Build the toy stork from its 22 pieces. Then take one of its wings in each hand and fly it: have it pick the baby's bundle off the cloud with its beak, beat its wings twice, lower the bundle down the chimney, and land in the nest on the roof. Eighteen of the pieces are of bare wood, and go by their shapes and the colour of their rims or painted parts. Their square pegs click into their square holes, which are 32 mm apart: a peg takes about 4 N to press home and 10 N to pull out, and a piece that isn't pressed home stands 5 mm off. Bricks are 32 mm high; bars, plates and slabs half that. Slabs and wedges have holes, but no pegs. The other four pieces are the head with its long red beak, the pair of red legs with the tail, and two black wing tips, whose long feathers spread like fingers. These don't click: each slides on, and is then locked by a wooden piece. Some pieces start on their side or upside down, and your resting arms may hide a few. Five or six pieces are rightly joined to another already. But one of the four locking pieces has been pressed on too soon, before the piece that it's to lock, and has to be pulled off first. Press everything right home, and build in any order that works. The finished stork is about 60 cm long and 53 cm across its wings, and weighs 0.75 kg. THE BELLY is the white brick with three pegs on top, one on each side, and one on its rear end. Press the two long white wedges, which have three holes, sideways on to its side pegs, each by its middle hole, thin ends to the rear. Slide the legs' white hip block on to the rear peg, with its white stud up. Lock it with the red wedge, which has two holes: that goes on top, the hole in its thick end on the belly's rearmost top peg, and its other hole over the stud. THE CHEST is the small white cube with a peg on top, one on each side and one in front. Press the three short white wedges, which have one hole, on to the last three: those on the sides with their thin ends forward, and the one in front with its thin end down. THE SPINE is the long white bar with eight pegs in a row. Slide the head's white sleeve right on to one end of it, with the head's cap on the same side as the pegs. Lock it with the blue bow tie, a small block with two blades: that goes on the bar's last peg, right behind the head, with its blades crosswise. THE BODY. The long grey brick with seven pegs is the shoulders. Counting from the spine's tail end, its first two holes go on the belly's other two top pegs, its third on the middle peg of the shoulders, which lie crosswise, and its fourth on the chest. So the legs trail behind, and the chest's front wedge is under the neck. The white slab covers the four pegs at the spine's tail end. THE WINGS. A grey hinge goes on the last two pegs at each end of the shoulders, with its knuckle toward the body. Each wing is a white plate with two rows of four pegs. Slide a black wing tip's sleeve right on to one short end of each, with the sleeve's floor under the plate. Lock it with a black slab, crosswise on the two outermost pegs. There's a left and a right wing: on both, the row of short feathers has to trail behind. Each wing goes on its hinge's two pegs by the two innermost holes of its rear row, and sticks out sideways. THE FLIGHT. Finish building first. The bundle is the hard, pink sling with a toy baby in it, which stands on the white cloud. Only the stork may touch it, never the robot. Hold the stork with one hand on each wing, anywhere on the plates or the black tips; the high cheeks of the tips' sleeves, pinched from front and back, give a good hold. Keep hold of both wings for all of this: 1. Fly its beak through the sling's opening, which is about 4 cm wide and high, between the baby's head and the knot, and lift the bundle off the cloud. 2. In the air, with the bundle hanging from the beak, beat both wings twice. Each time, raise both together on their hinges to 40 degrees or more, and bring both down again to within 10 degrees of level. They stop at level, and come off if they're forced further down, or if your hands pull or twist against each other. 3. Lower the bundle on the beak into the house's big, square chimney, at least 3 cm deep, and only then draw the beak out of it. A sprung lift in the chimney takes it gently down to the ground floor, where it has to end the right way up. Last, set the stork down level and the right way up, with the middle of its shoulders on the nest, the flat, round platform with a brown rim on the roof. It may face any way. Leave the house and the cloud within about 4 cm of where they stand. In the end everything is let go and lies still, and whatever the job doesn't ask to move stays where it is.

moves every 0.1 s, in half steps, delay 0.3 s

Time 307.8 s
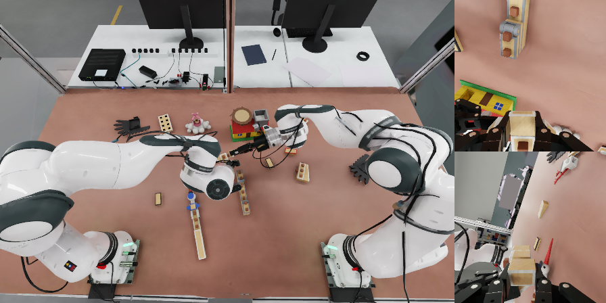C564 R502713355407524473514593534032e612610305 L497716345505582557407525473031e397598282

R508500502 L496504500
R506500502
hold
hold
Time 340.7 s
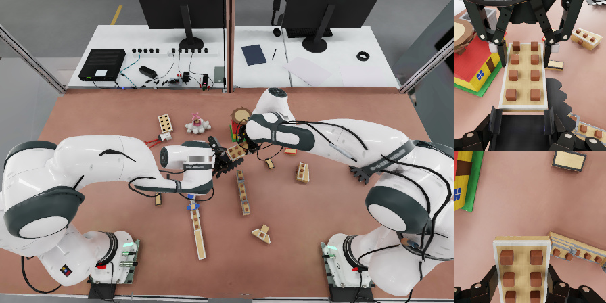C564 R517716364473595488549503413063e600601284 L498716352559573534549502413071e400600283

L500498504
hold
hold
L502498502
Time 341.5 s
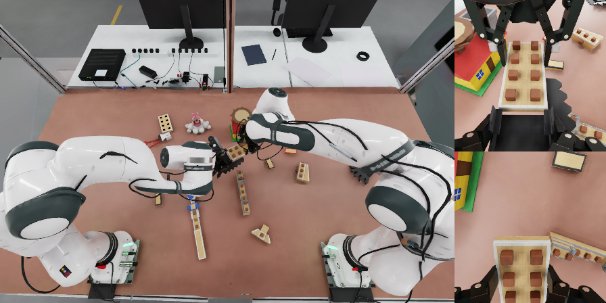C564 R518715364473595488549503413063e600601284 L498716353559573535549502413071e401600282

L512500508
L514500508
L516500510
L518502510
L520502512
L522502512
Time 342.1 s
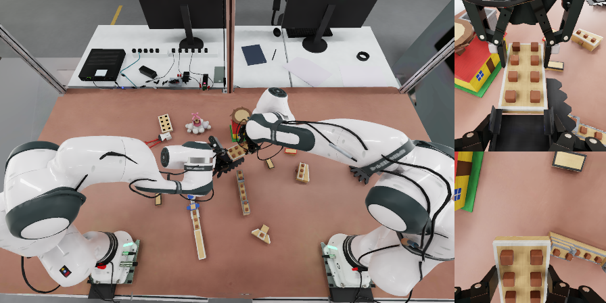C564 R518715364473595488549503413063e600601284 L499715353559573535549502413071e401600282

L524502512
L526500514
L528500514
R496500496 L526500514
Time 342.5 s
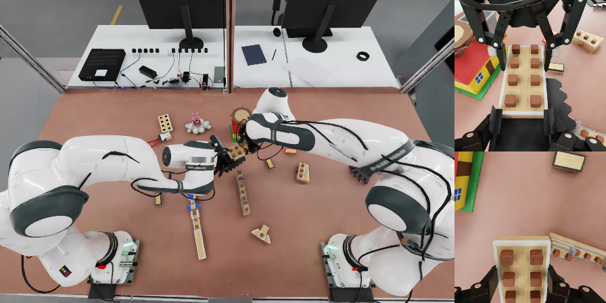C564 R518715364473596488549503413063e600601284 L500716354559573535549502413071e402601283

R494500496 L522500512
R496500498 L514500508
L510498508
L508498506
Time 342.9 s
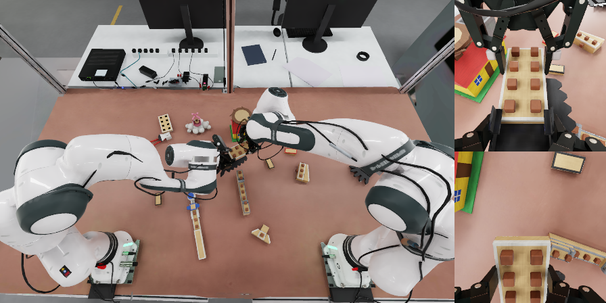C564 R518716364473596488549503413063e600601284 L502716355559573535549502413071e403602285

L508498506
L508498506
L508498506
L508498506
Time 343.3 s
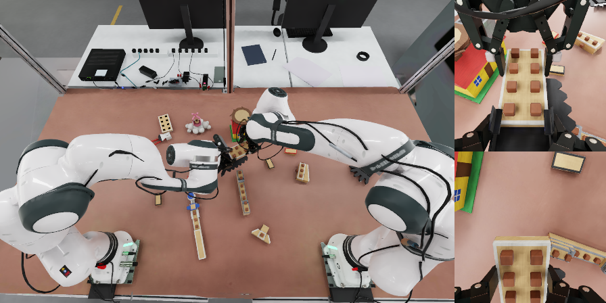C564 R518716364473596488549503413063e600601284 L503716355559573535549502413071e403603285

L508498506
R496500498 L506498504
R494500496 L506498504
R494500496 L504498502
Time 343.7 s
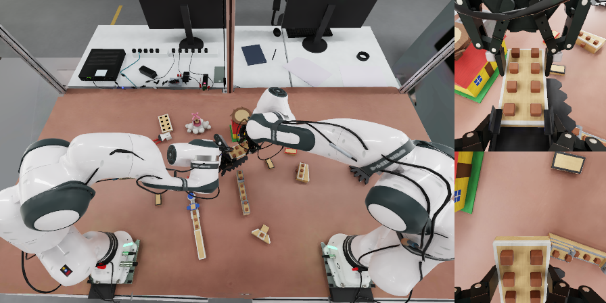C564 R518716364473596488549503413063e600601284 L503716356558574535549502413071e404603286

R492498496 L504498502
R492498496 L504498502
R492498496 L504498502
R492498496 L504498502
R492498496 L504498502
R492498496 L504498502
R492498496 L504498502
R492498496 L504498502
R496500496 L512498506
R498500498 L522498512
L530498516
R496498498 L538496520500500496490
R492498494 L544496522
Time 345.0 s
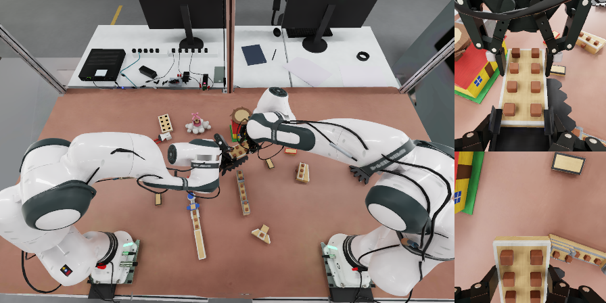C564 R519716364473596488549503413063e600601284 L504716356558574535549502413071e404604287

R486496492 L550494524502502494490
R480494486 L554492524502502494490
R474494482 L556490524502504492490
R468492478500494502490 L558488522502504490490
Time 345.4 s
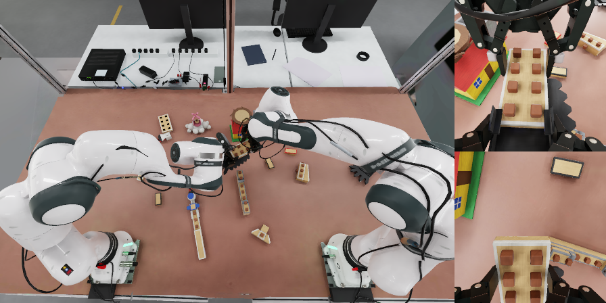C564 R521716366474596488547502412063e601601285 L506717358557574535550502413071e405606289

R464490476500494502490 L554486520502504490490
R456488470498494504490 L552482518504504490490
R450488464498494504490 L552480516504504488490
R448488464498494504490 L550480514504504488490
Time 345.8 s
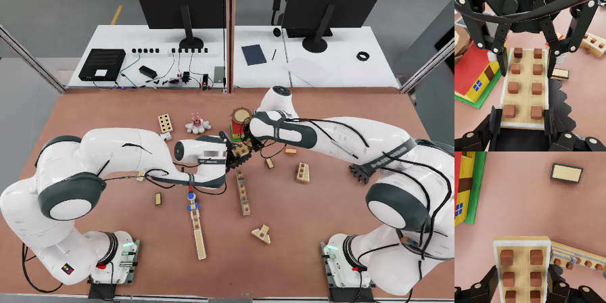C564 R523717367474596489546502411063e601601285 L508717360557575535550502414071e406608292

R446488462498492504490 L550480514504504488490
R446488462498492504490 L550480514504504488490
R446488462498492504490 L550480514504504488490
R452488466498494504490 L546482512504504490490
R456490470498494504490 L542484510502504490490
R460490472500494504490 L538486510502504492490
R460490472500494504490 L538486510502504492490
R460490472500494504490 L538486510502504492490
R460490472498494502490 L538486510502504492490
R460490472498494502490 L538486508504504492490
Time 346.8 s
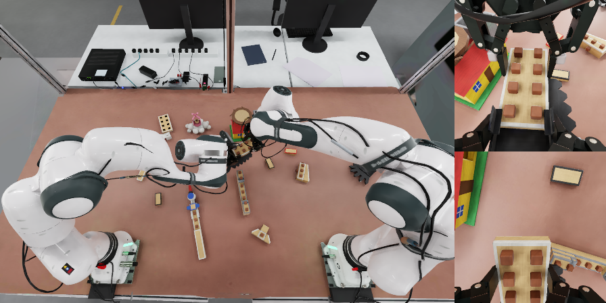C564 R523717368474596489546502411063e601601285 L508718360557575535551502414071e407609293

R460490472498494502490 L538486508504504492490e510506498
R460490472498494502490 L538486508504504492490
R460490472498494502490 L538486508504504492490
R460490472498494502490 L538486508504504492490
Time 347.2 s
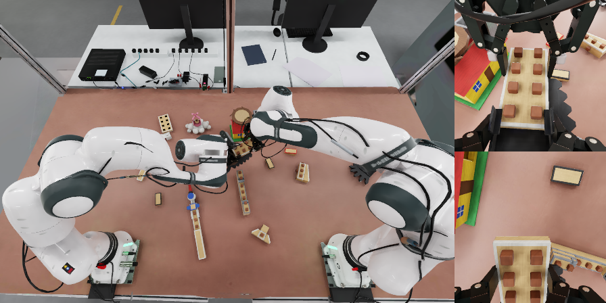C564 R523717368474596489546503411063e601601285 L508718360556575535551502414071e407609293

R460490472498494502490 L538486508504504492490
R460490472498494502490 L538486508504504492490
R460490472498494502490 L538486508504504492490
R460490472498494502490 L538486508504504492490
R460490472498494502490 L538486508504504492490
R500500500500500500490 L500500500500500500490
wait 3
R496498496 L514498506500502498490
R490498492 L528496512502504496490
R490498492 L540496518502504494490
R488498490 L552496522502506494490
R482496486 L562492524502506492490
R474496480 L570488526502508490490
R468494476 L570486524504508488490
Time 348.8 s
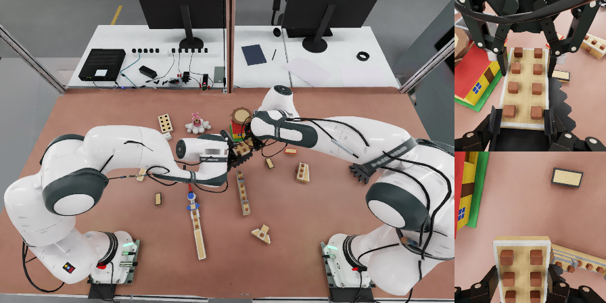C564 R524717369474596490546503411063e601601285 L509718361557575534550502413071e407610295

R456492468498496504490 L568482524504504488490
R444490460496494506490 L566478522504498486490
R440488456496494506490 L562476514504506486490
R438488454496494506490 L562476506504516486490
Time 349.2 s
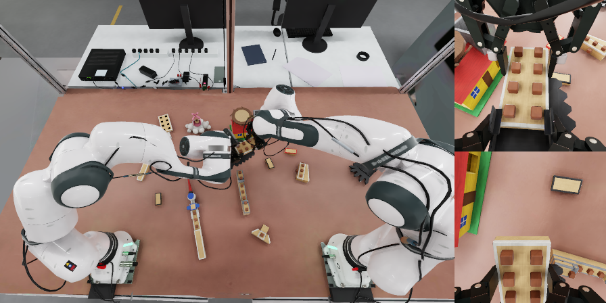C564 R527717371475596491544503410063e602601286 L512719363557575534549502413071e407613299

R438488454496494506490 L560476506504512486490
R440488454496494506490 L558476508504506486490
R450490462496494504490 L546482506504502490490
R472494474 L528490498
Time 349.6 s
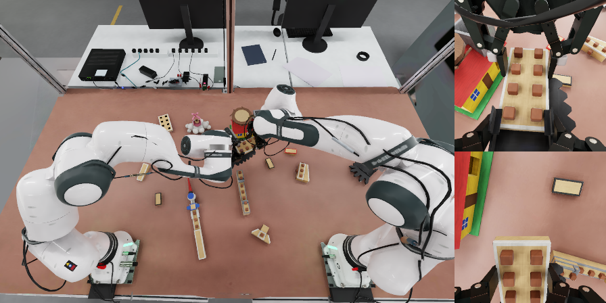C564 R527718371475596491544503410063e602601286 L513719364558575533548501413071e408615300

R494498488 L512498494502502500490
R496498492496500500490 L508498494
R496496490 L506498494
R496496490 L506498494
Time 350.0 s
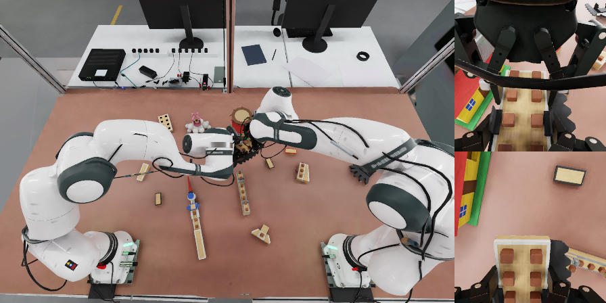C564 R523717368474596491546504411063e601601285 L517717365561572533548500412071e408616301

R496496490 L506498494
R496496490 L506498494
R496496490 L506498494
R496496490 L506498494
R496496490 L506498494
R496496490 L506498494
R496496490 L506498494
R496496490 L506498494
R496496490 L506498494
R496496490 L506498494
R496496490 L506498494
R496496490496500500520 L506498494
R496496490496500500520 L506498494
R496496490496500500520 L506498494
R500498494496500500513 L502500492
R510500506 L494508490502500506490
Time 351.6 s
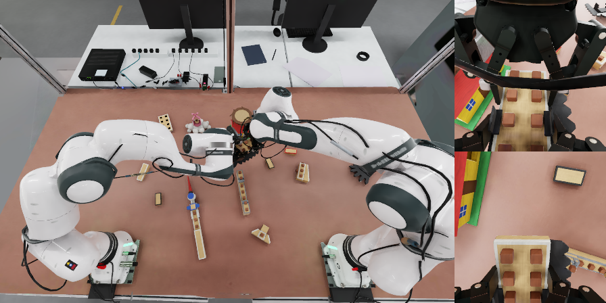C564 R523717368474596491546504411066e601601285 L518717365561572533548500412071e408616301

R512500508 L494506490
R510500510 L494504492
R512502512 L492500496
R512504512 L490496500
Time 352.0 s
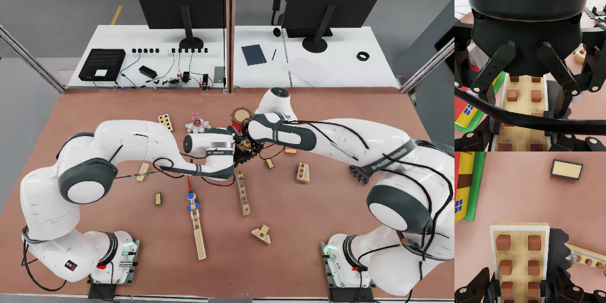C564 R521716366474596490546503411083e601601284 L519717365562571533547500412071e408616301

R508504508 L488496502
R506504504 L490496502
R502504502 L490496500
R502492504502498500500 L494498498
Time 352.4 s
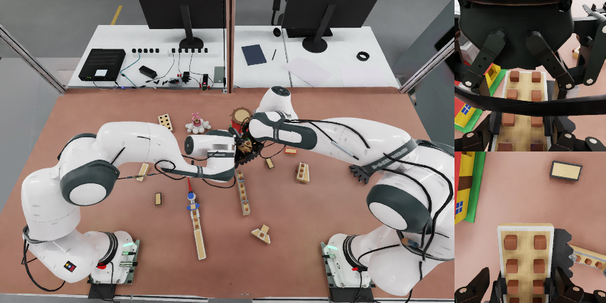C564 R522716367474596489546502411083e601601284 L519718365561572533547501412071e409616300

R502480506504498500500 L496498496
R510452508 L468504496
R518428508 L442506498496500500490
R522424506 L390510492496500498490
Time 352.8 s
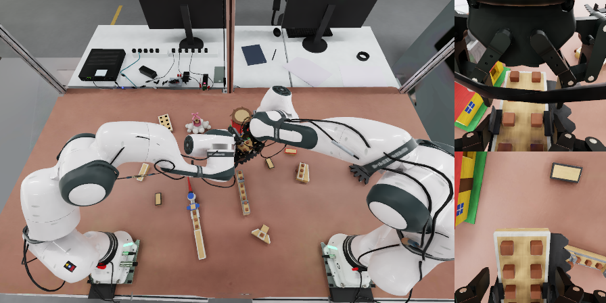C564 R522716367474596489546503411083e601601285 L519717365561572534547501412071e409616300

R526430504 L350510488e416414448
R524456502504498494500 L320510478498500494490e404400424
R520482502504498492500 L300510466
R516498502504500492500 L296508456
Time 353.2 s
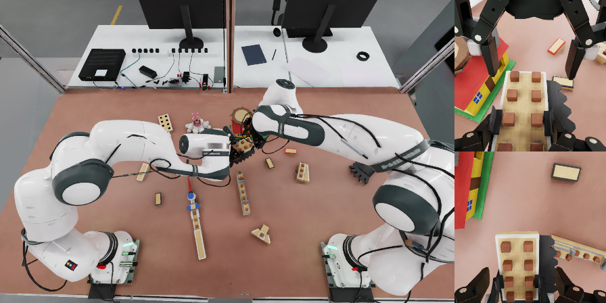C564 R523707368472595490546504411083e603599283 L510719366559573534549501413071e405612299

R514506502504500492500 L300508456500502494490
R514506502504500492500 L304508458500502492490
R514506502504500492500 L308512462502502492490
R512506502504500492500 L310512464502502492490
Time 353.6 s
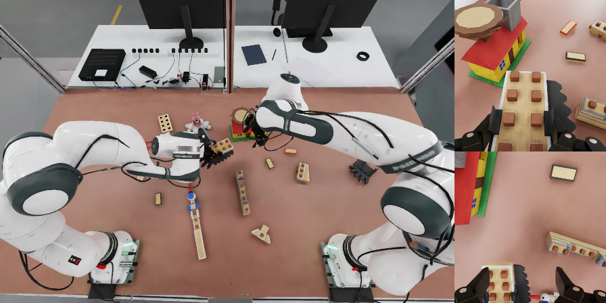C564 R524703368471595489546504411083e606598282 L486722366559573534549500413071e394602292

R508504500 L316512466502502494490
R502502498 L320510468502504494490
L324508470502502494490
R496500496 L326508474502502492490
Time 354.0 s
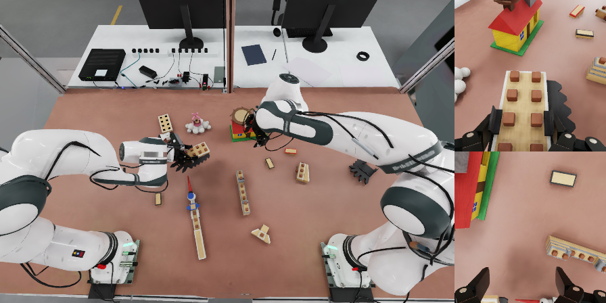C564 R525703369473596490547504412083e606598282 L455726363560572534551499414071e383593280

R496500496 L328510476504502492490
L330512480504502492490
L330512484506504494490
L330514496508504494490
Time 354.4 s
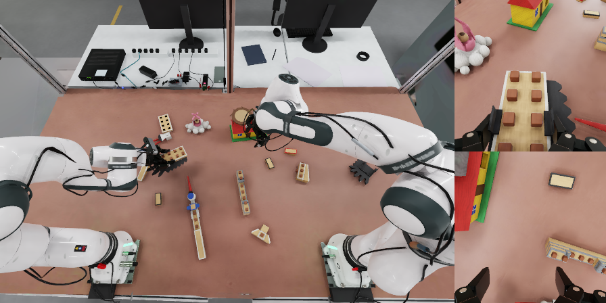C564 R526703369475596491547504412083e606598281 L422731359560573534551498414071e375590272

L330516508510504494490
L330522516510504494490
L328530518508504494490
L324538518506504496490
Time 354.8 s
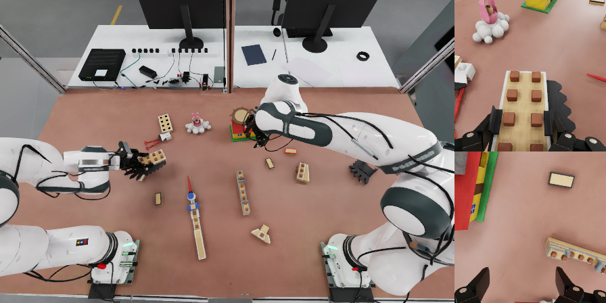C564 R525704368475596491547504412083e606598281 L394734356561572534552496415071e368590271

L320544518506506496490
L318552506506506496490
L318556496506506496490
L342566490506506496490
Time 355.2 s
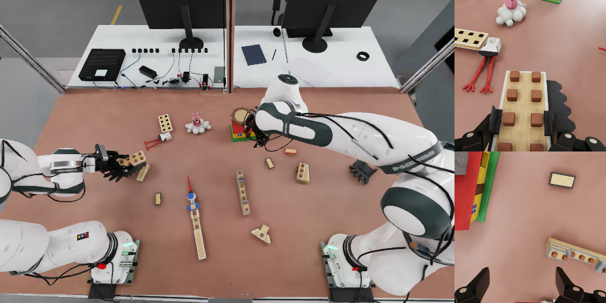C564 R525704369475596491547504412083e606598281 L370736354561571535553496415071e361591274

L366572490508506496490
L416580500508508498490
L454586508506508498490
L480576514506508500490
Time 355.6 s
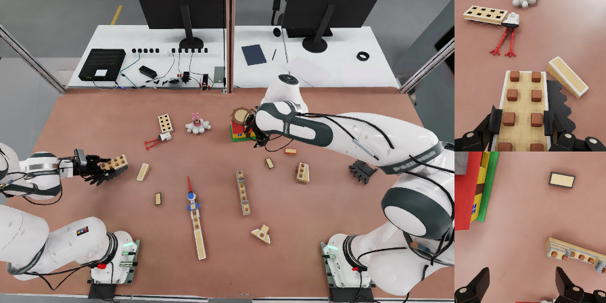C564 R525703368475596491547504412083e606597281 L344742351562570536554495416071e350595282

L492562520508508500490
L492542524510506500490
L492528528510502500490
L494516528512502500490
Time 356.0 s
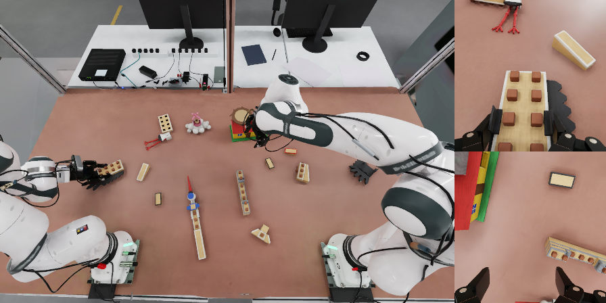C564 R525703368475596491547504412083e606597281 L334754348563570534553493415071e341603291

L494510528512500500490
L494510526512500500490
L494510524512500500490
L494510524512502500490
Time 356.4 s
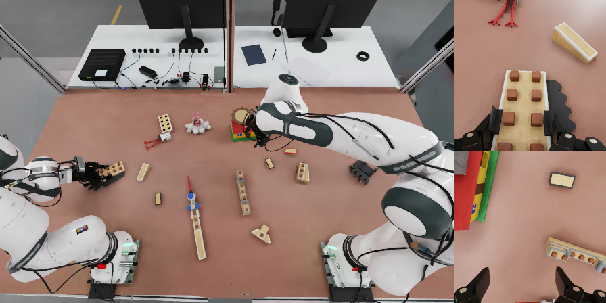C564 R525703368475596491547504412083e606597281 L333757348564570533552493415071e339605294

L496510520508502500490
L496508514
L496508508
L498508502
